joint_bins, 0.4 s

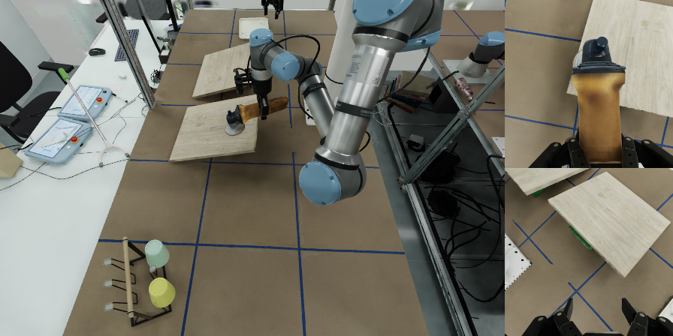R joints 53 -103 142 -87 127 9, 320 -423 294, 5 17 -98, 69 -72 -9, 83. L joints -45 -106 -133 -64 -120 -65, 363 329 262, -4 4 -100, 18 -98 -4, 54. Camera 374 1121 1000, 3 -57 -82, -100 -3 -1

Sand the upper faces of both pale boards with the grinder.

128 128 128 128 128 128 241 123 133 129 125 124 146 43
